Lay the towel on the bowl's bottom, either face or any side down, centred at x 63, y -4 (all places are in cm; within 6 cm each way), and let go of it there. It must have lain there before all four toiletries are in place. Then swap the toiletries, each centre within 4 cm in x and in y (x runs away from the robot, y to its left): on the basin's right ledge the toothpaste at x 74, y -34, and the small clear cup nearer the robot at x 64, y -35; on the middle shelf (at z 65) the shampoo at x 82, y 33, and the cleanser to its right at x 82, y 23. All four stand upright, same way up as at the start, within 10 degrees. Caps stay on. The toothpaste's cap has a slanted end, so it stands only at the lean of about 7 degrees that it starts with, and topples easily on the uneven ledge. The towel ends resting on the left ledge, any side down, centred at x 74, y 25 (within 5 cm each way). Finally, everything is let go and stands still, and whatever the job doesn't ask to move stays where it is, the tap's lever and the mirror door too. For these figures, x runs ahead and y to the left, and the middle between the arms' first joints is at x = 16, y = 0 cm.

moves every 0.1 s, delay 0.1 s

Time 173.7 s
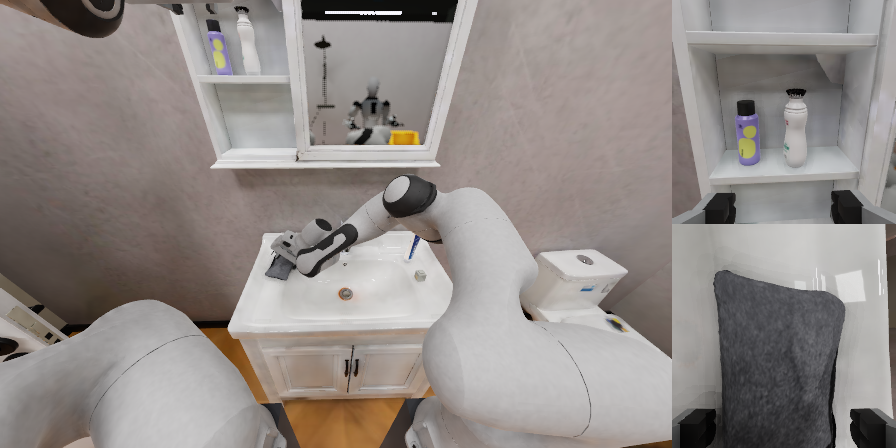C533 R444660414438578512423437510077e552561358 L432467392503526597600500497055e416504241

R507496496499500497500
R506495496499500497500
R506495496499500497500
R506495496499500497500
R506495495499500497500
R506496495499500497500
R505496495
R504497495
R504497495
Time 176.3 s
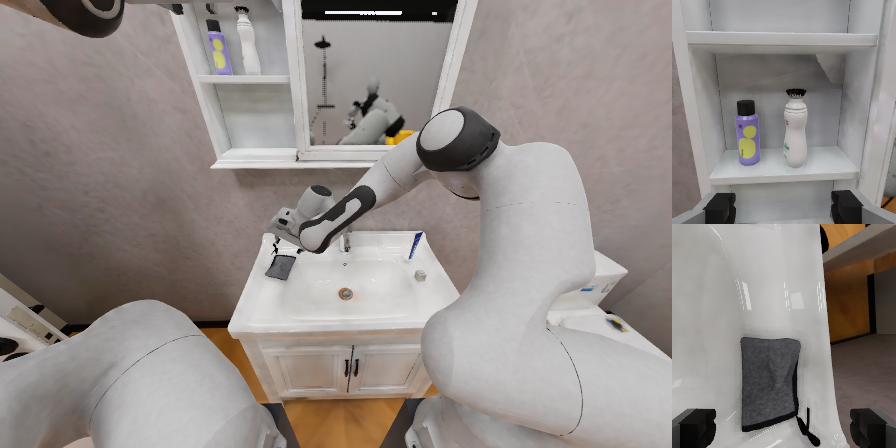C533 R453628402451586510414450509077e560527347 L432467392503526597600500497055e416504241

R503499494496502501500
R502498495496502501500
R502498495496502501500
R502498495496502501500
R502498495496502501500
R502498495496502501500
R501497495497501501500
R501497496
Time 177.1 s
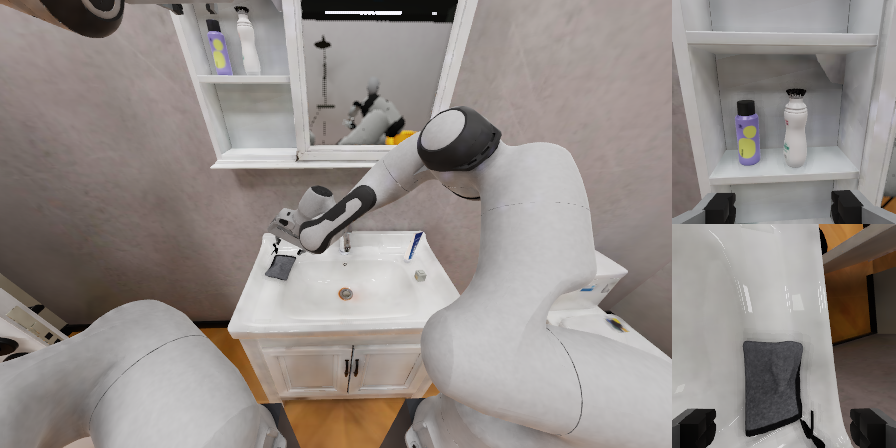C533 R454628401451586509414450512077e561527347 L432467392503526597600500497055e416504241

R500498498
hold
hold
hold
hold
hold
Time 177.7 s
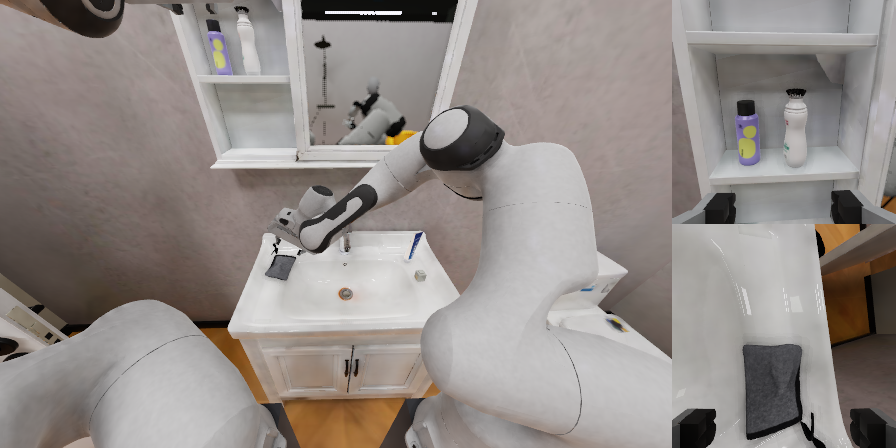C533 R454628401450586508415450513077e562527347 L432467392503526597600500497055e416504241

done
